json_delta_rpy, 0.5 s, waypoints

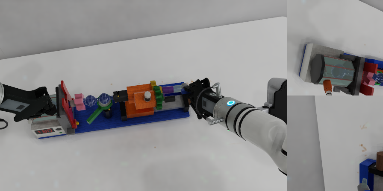R 435 -102 128, 69 26 -67, -70 2 -71, 8. L 411 202 183, 13 -48 -87, 23 -83 50, 0. Camera 110 55 785, 45 -7 -89, -15 -99 0

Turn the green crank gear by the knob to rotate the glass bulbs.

{"right": {"position": {"x": -20.7, "y": -1.1, "z": 20.9}, "grip": 0.35}, "left": {"position": {"x": -0.2, "y": -0.4, "z": 0.2}, "rotation": {"roll": 0.5, "pitch": 0.6, "yaw": -0.2}}}
